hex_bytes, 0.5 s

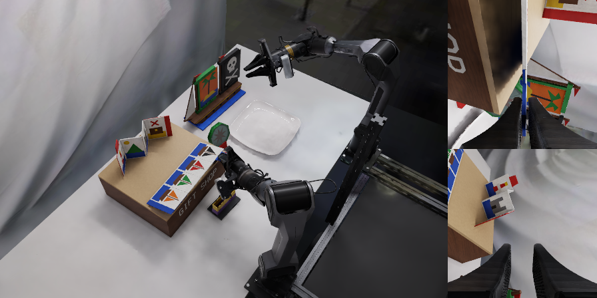R 83 828 958, -89 15 -44, -31 -90 32, 17. L -4 996 733, -54 31 78, -27 -94 19, 6. Camera 1158, 0 79 61, 100 0 0

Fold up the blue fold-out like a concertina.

800800800800800800D2C80B8068028008157F0FFF
